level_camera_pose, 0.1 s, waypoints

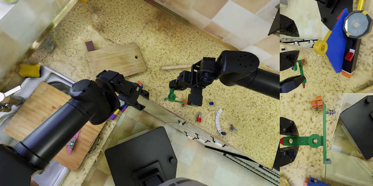R 279 703 173, -14 99 -4, -97 -13 20, 22. L 118 643 84, 58 80 -16, 40 -11 91, 30. Camera 799, 14 97 19, 99 -14 0
R570676293486599496403487520022 L530661271558580484540489591030

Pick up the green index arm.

R565675291486599496403487520000 L532660269562577484538489592030
